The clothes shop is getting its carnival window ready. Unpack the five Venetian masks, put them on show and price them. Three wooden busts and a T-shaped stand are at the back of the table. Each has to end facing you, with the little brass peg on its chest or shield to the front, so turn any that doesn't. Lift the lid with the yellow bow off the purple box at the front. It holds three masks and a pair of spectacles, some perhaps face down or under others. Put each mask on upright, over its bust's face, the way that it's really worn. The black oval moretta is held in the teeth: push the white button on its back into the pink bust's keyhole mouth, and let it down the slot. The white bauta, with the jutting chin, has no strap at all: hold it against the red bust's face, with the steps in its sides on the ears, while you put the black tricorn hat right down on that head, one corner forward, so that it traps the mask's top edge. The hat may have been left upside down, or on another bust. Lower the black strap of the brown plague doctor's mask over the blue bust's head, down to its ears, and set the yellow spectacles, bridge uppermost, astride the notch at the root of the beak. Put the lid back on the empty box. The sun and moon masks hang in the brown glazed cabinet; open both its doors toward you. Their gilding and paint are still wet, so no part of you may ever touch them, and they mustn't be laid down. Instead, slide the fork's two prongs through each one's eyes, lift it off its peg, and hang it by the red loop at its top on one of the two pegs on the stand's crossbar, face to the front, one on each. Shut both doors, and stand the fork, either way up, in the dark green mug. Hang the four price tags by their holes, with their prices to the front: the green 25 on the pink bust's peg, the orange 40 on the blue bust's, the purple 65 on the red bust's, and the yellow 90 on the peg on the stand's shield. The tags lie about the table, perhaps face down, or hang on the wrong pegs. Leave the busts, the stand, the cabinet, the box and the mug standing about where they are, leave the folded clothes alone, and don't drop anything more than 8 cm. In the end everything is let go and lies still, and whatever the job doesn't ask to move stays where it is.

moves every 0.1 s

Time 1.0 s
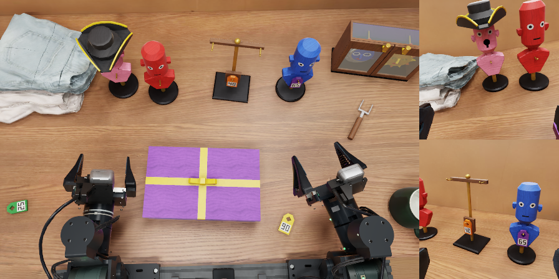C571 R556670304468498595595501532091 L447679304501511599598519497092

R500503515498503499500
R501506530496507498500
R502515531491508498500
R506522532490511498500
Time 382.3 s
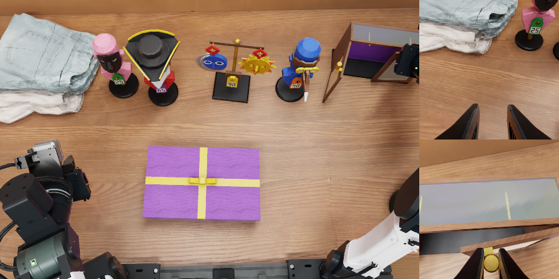C571 R624681367518567572597500476012 L429673301484557581598500520022

R500501515501503500500
R500501512
R500501510
R500502509
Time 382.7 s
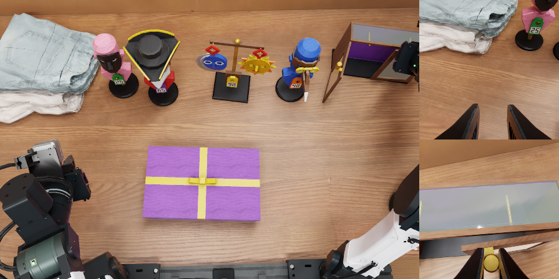C571 R624681368519567572597500474012 L429673301484557581598500520022

R500501509
R500502509
R500501507
R500501504
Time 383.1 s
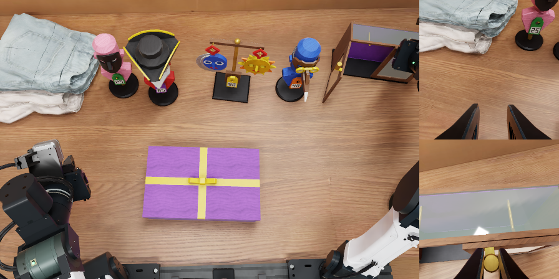C571 R624681370520567572596500474012 L429673301484557581598500520022

R500502503
R500502503
R500501502500500501518
R500502503500500501518
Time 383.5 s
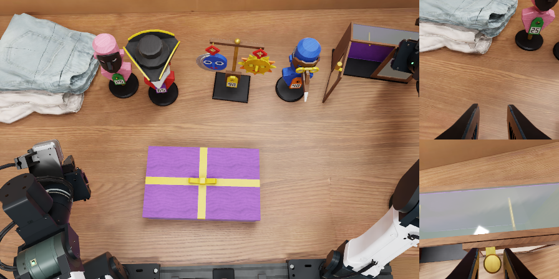C571 R623684370519568570596500473024 L429673301484557581598500520022

R501498502501500500511
R502487501503500499500
R502485501503500499500
R502485501503500499500
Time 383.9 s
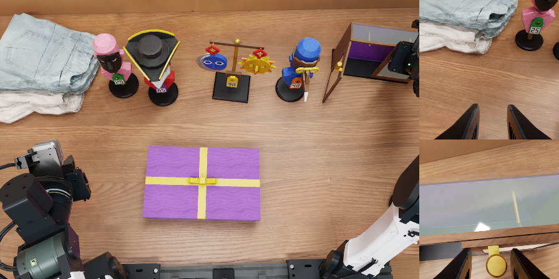C571 R623685370519569570596501473030 L429673301484557581598500520022

R502485501503500499500
R502488500
R501490499
R501491499
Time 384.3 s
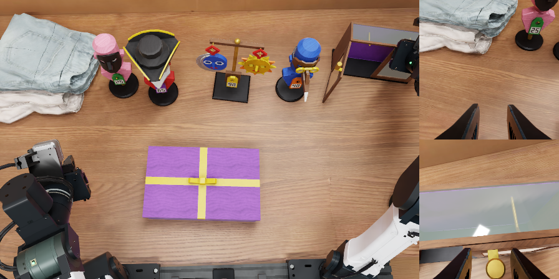C571 R623683371519568571596500473030 L429673301484557581598500520022

R500493499
R500497500
hold
hold
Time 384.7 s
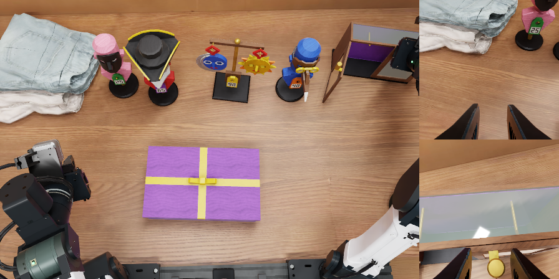C571 R623682371519567572596500474030 L429673301484557581598500520022

hold
R500493495
R501484491
R495476488
R492470488503500498500
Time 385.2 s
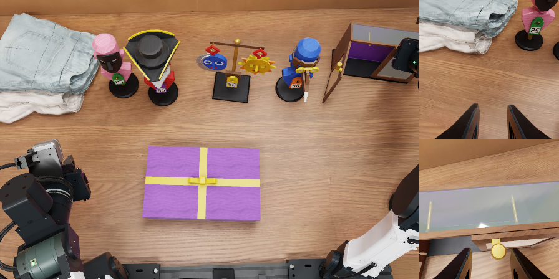C571 R621677368518568571597501474030 L429673301484557581598500520022

R484479488502501499500
R478493486
R468509482497503501500
R462520478495504501500
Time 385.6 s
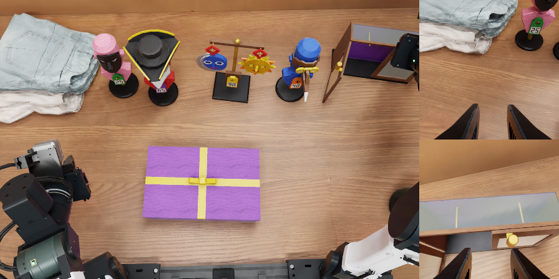C571 R616669365519564574597501475030 L429673301484557581598500520022

R464520479496505501500
R467515479497507500500
R467512479497507500500
R466512478497507499500
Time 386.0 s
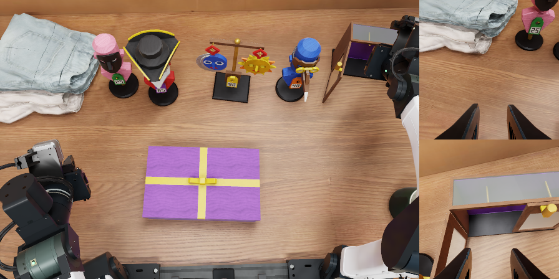C571 R600669359519565573596502474030 L429673301484557581598500520022

R467514477497508499500
R468516476497508499500
R469517476496509499500
R472517476496509499500
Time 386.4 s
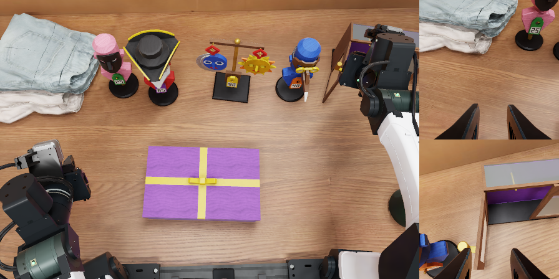C571 R586668353520565573596502472030 L429673301484557581598500520022

R477517478496509499500
R487517482496508499500
R491519488496507499500
R492522492496507498500
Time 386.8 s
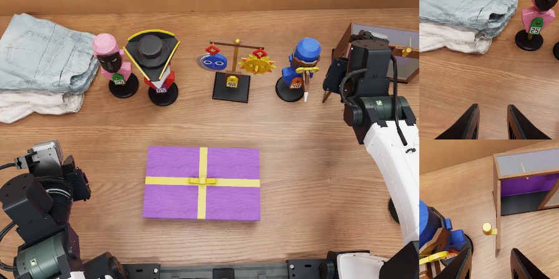C571 R578668350522565573595504468030 L429673301484557581598500520022

R494522493495506498500
R501524497495505498500
R507525501495504498500
R508526504495503497500
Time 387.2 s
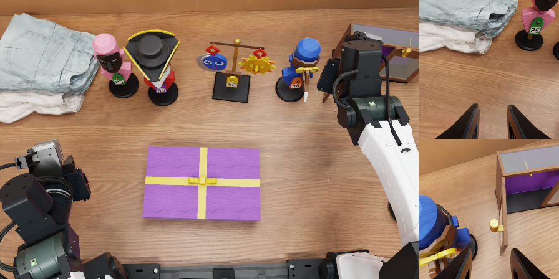C571 R576669350523565573594504467030 L429673301484557581598500520022

R508527506495503497500
R508526506495503497500
R508524507495503497500
R509521508496503497500
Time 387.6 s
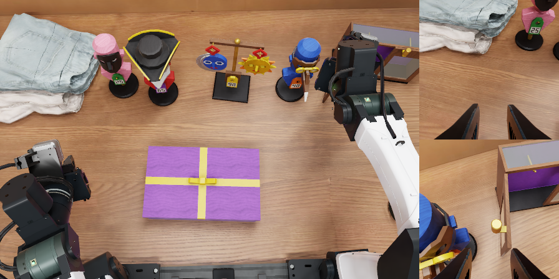C571 R576672352523566571594503466030 L429673301484557581598500520022

R509517506497502498500
R508513505498502498500
R506511504498502498500
R505511503498502498500
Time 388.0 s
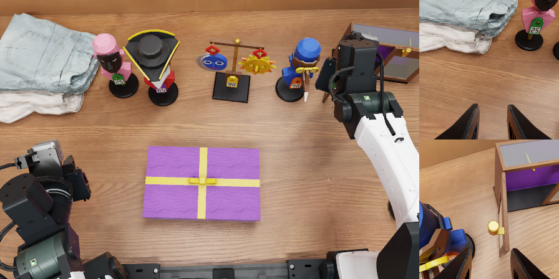C571 R577673352524566571594503465030 L429673301484557581598500520022

R505511503498501498500
R505511503498501498500
R505511502498501498500
R504508501498501498500
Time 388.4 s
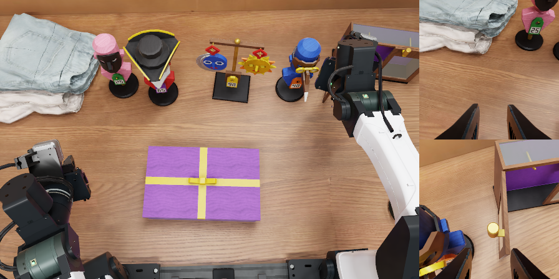C571 R578675354524567570594503465030 L429673301484557581598500520022

R503505499
R502503499
R502502499
R501502499
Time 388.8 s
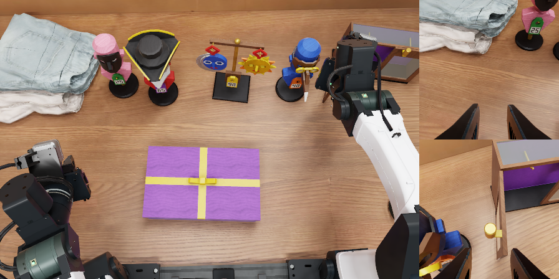C571 R578676354526567570593501464030 L429673301484557581598500520022

R500502499
R500502499
R500502499
R500502499
R500502499
R499502499
R500502499
R500502499
R499502499
R499502499
R500502499
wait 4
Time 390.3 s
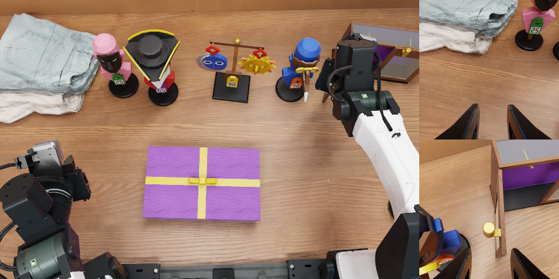C571 R579676353526567569593501464030 L429673301484557581598500520022

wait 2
R501504505
R502508509
R503510512500501500500
R503507511
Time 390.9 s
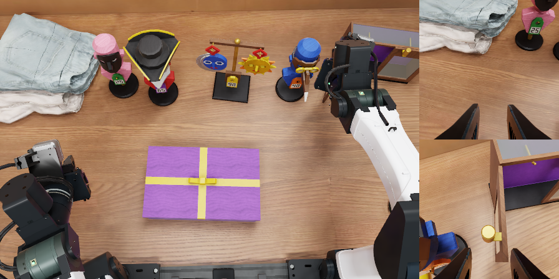C571 R579680355527568568593500464030 L429673301484557581598500520022

R502503511
R502497509
R501496509
R501495510
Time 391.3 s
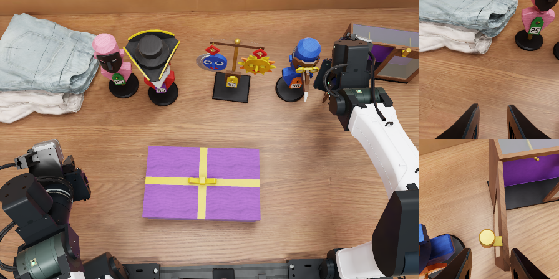C571 R580683357527569567593499463030 L429673301484557581598500520022

R501496512
R501496512502500500500
R500493511
R500488511504500500500
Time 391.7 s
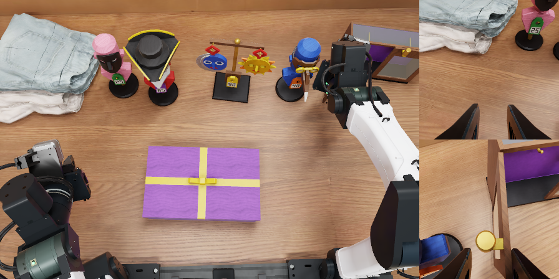C571 R581686357527570566593498463030 L429673301484557581598500520022

R500484511505500500500
R500484510505500500500
R500484510505500500500
R500484510505500500500
R500487508504500500500
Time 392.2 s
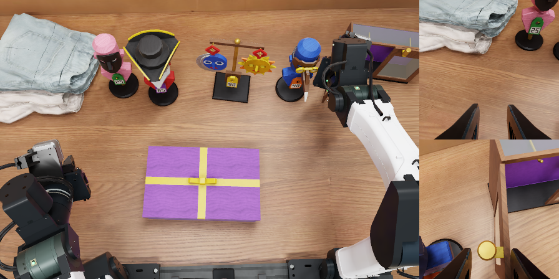C571 R581684359527568568593500463030 L429673301484557581598500520022

R500492505
R500496502
hold
hold
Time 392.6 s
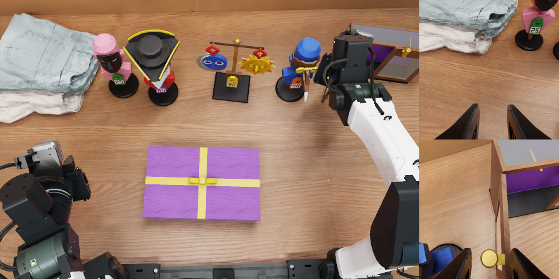C571 R581682360527567569593500463030 L429673301484557581598500520022

hold
R500500500500500500495
R500500500500500500495
R500500500500500500492
R500500500500500500492
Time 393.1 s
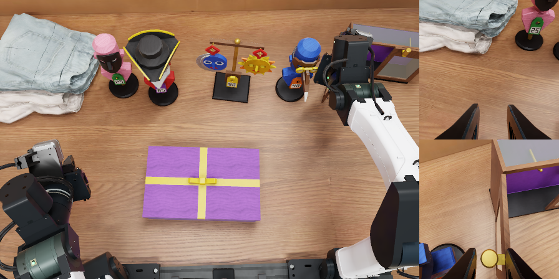C571 R581682360527567569593500463021 L429673301484557581598500520022

R500500500500500500492
R500500500500500500492
R500500500500500500493
R500500500500500500494
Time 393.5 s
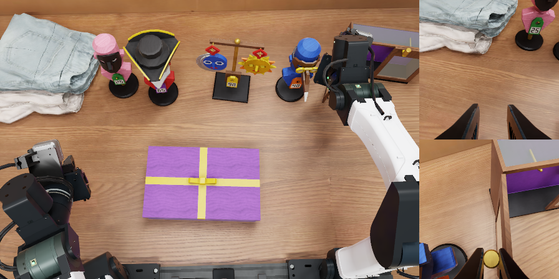C571 R581682360527567569593500463012 L429673301484557581598500520022

R500500500500500500495
R500500500500500500495
R500500500500500500495
R500500500500500500506
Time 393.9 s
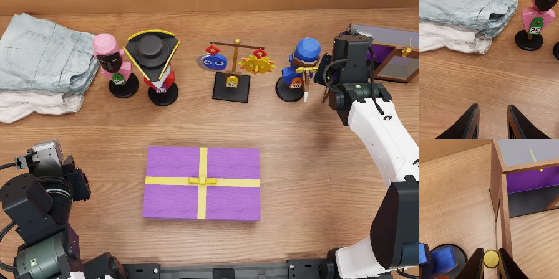C571 R581682360527567569593500463012 L429673301484557581598500520022

hold
hold
hold
R511500492
R522500485500498500500
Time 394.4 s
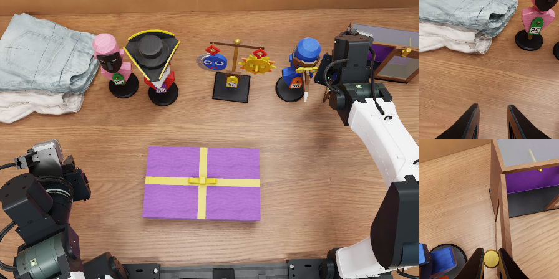C571 R582682360527567569593500463012 L429673301484557581598500520022

R532500484
R534500485500496500500
R530500495500494500500
R527501502499492500500
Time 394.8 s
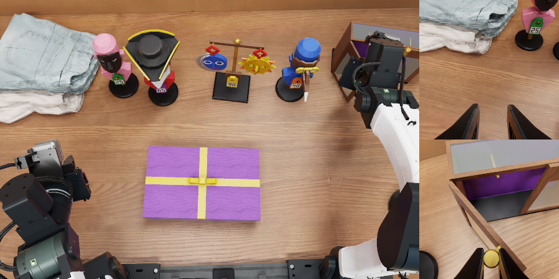C571 R596682358528567569593500463012 L429673301484557581598500520022

R526500508500492500500
R525500514500491500500
R522501518499491501500
R519502518499491501500
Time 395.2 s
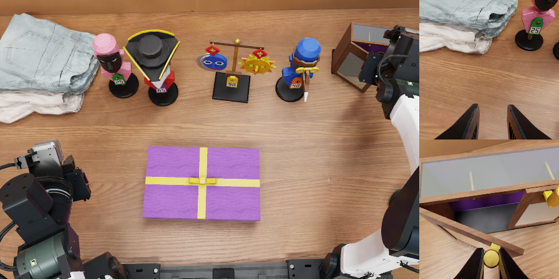C571 R605682361525567570594500467012 L429673301484557581598500520022

R511502514499493501500
R506502511499493501500
R504502511499494501500
R504501511499495501500
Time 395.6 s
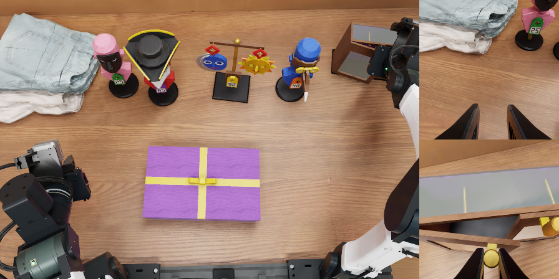C571 R610682367521567571596500472012 L429673301484557581598500520022

R502501509499496501500
R501501506499496501500
R501501506499496501500
R501500506499496501500
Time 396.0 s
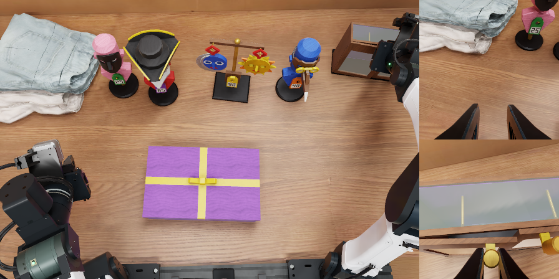C571 R611682370519567572597500475012 L429673301484557581598500520022

R501500507500497500500
R500500505
R500500503
R499500503
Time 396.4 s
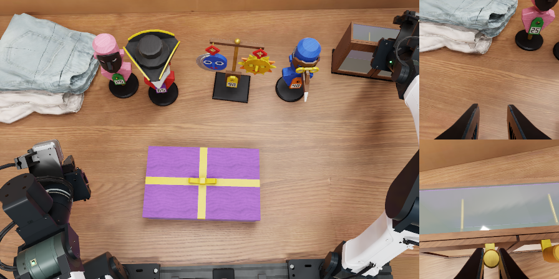C571 R612682371518567572597500476012 L429673301484557581598500520022

R499500503
R499500502
R499500502
hold
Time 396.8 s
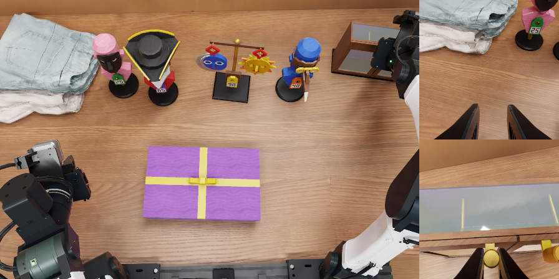C571 R612682371518567572597500476012 L429673301484557581598500520022

hold
R500500501500499500518
R500500500500499500518
R500501499500500501511
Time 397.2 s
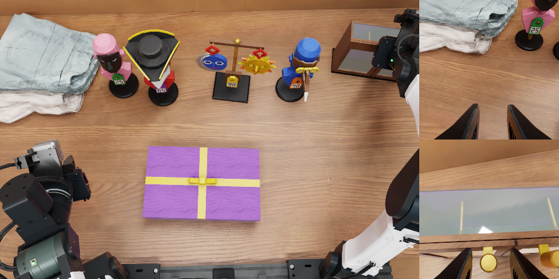C571 R612682372518567572597499477029 L429673301484557581598500520022

R498502499
R497502499
R497502499
R498502499
R498502499
R498502499
R498502499
R499502499
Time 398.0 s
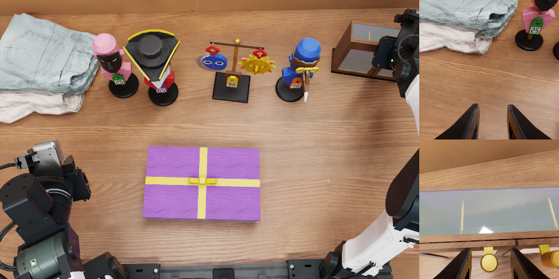C571 R612682372517567572597500477030 L429673301484557581598500520022

R499502499
R499502499
R499502499
R499502498
R500502498
R500502498
R499502498
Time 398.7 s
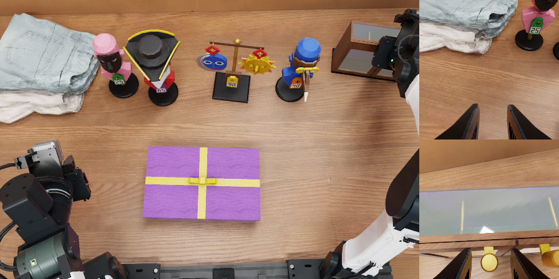C571 R612682372517567572597500477030 L429673301484557581598500520022

R499501499
hold
hold
hold
R499490495 L500500500500500500540
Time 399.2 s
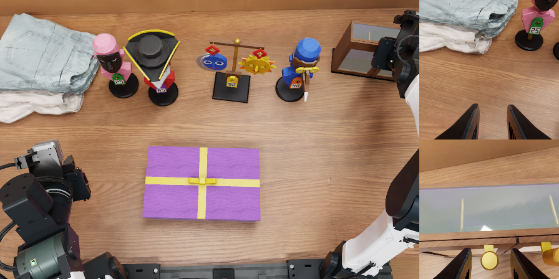C571 R612682372517567572597500477030 L429673301484557581598500520033

R498481490 L500500500500500500540
R495474482501499499540 L500500500500500500540
R494464478503499499540 L500501500500500500529
R490470469504498498539 L500500500500500500517
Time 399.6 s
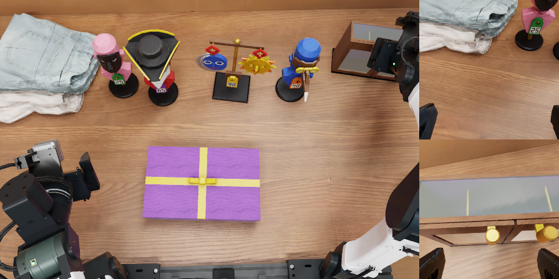C571 R610679367516569571597501477068 L429673301484557581598500520087

R489481463504498498521
R490491463503498498510
R490493464504498498500
R490492462504498498500
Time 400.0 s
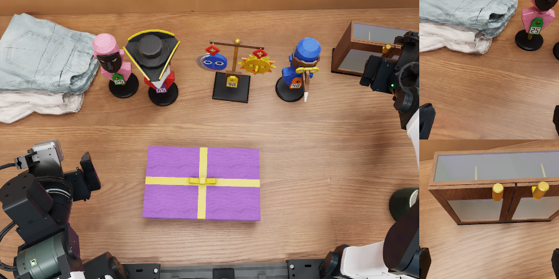C571 R606676355516567573598501478089 L429673301484557581598500520090

R488491460504498498500
R493490473504498498500
R493491474504498497500
R492494469504498497500
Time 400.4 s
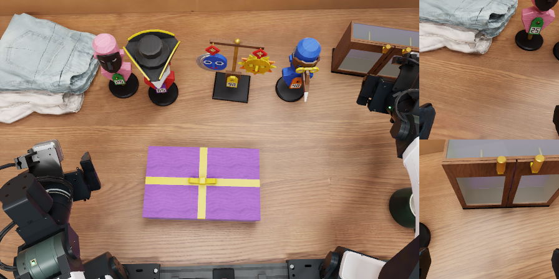C571 R601676342515565574598502479089 L429673301484557581598500520090

R489495461503497497500
R493492474504498497500
R492493474503498498500
R490500468501497498500
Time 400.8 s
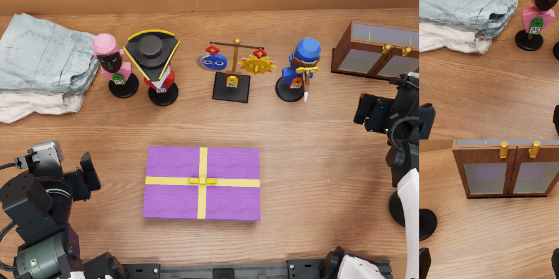C571 R598675331515562577598502480089 L429673301484557581598500520090

R488499460502497498500
R492497472502498498500
R491497472502498498500
R490501470
